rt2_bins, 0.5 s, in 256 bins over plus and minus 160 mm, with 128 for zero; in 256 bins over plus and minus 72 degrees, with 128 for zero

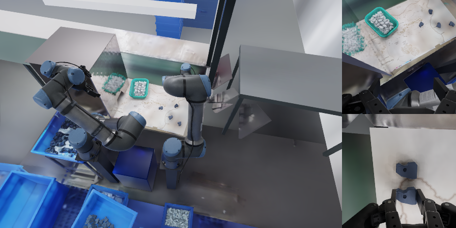R 596 -346 27, -1 0 -100, -98 19 1, 35. L 221 192 415, 35 -29 -89, -63 -78 1, 87. Camera -462 -342 1250, 56 6 -83, 10 -99 0

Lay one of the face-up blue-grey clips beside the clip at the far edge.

0 127 129 122 128 128 128 255 128 128 128 128 128 128 0
